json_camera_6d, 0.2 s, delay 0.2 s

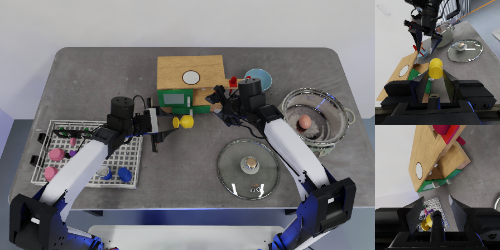R 83 -67 838, -58 -15 80, 52 69 51, 61. L -43 -7 798, 84 -9 53, 11 99 1, 37. Camera 915, 1 -46 -89
{"right": {"position": [0.083, -0.067, 0.838], "rotation": [0.625, -0.710, 0.323, 0.519, 0.688, 0.508], "gripper": 0.061}, "left": {"position": [-0.043, -0.007, 0.798], "rotation": [0.531, -0.051, -0.846, 0.106, 0.994, 0.007], "gripper": 0.037}}

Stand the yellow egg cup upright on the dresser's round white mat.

{"right": {"position": [0.053, -0.025, 0.804], "rotation": [0.574, -0.219, 0.789, 0.170, 0.975, 0.146], "gripper": 0.062}, "left": {"position": [-0.044, -0.009, 0.798], "rotation": [0.529, -0.050, -0.847, 0.112, 0.994, 0.011], "gripper": 0.000}}
